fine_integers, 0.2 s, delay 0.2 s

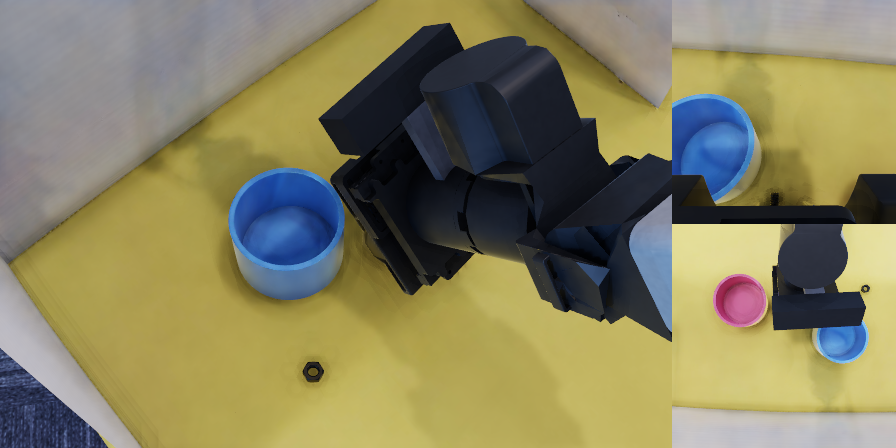R 296 6 13, 71 8 -70, 12 -99 1, 37. Camera 121 214 555, 34 -30 -89, -64 -77 1
29577,562,1324,-28600,-1729,-11936,3731

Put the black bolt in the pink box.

29515,1019,1444,-28506,-2023,-11704,0
